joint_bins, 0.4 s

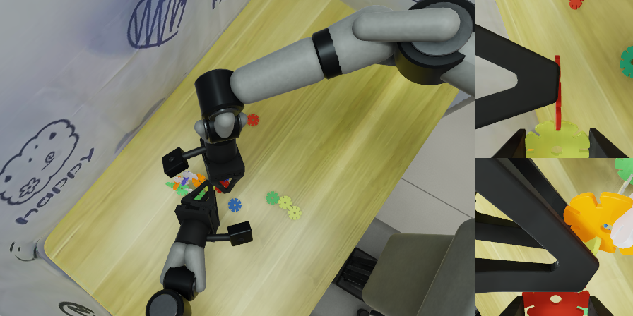R joints -79 16 -83 -69 87 63 -32, 397 25 152, -31 43 -85, 64 -57 -52, 32. L joints -35 59 -55 -105 -34 -35 -10, 417 53 141, 24 -84 -48, -36 38 -85, 31. Camera 330 91 875, 10 -17 -98, -86 -52 0

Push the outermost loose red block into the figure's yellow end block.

129 122 130 136 121 132 121 79 128 128 128 128 128 128 128 0
